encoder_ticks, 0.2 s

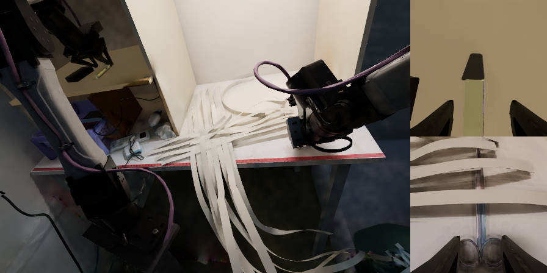R joints 52 124 75 -3 15 19, 353 41 30, 57 31 -76, 47 -88 0, 37. L joints 46 107 107 -63 14 25, 339 643 247, 47 16 -87, 31 -95 0, 50. Camera -88 1 422, 61 47 -63, 44 -87 -23
2641,3464,2905,2014,2219,2261,37,2577,3267,3271,1328,2202,2333,50

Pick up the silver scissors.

2633,3485,2922,2034,2205,2246,37,2580,3230,3273,1347,2203,2337,50
